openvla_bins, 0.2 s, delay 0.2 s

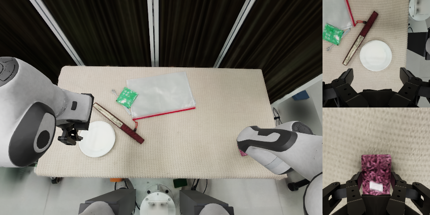R 433 192 837, -1 36 93, 27 90 -35, 51. L -261 55 572, -2 33 94, -4 94 -33, 85. Camera 874, 1 -36 -93

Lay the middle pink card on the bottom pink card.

128 128 129 128 128 128 152 128 128 128 128 128 128 255
